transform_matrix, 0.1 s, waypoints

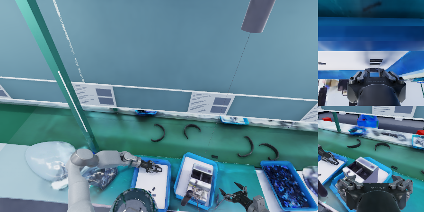R 297 -458 275, 75 32 -58, 39 -92 0, 102. L 463 -68 20, 0 -88 -47, 100 -1 0, 26. Camera -80 -56 1272, 70 3 -71, 7 -100 3
right matrix: 0.535 0.394 0.748 0.297 0.227 -0.919 0.322 -0.458 0.814 -0.002 -0.581 0.275; gripper: 0.102
left matrix: 0.007 1.000 -0.004 0.463 0.469 -0.007 -0.883 -0.068 -0.883 0.005 -0.469 0.020; gripper: 0.026

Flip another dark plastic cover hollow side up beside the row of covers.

left matrix: -0.002 1.000 -0.003 0.463 0.474 -0.002 -0.881 -0.068 -0.881 -0.003 -0.474 0.019; gripper: 0.039
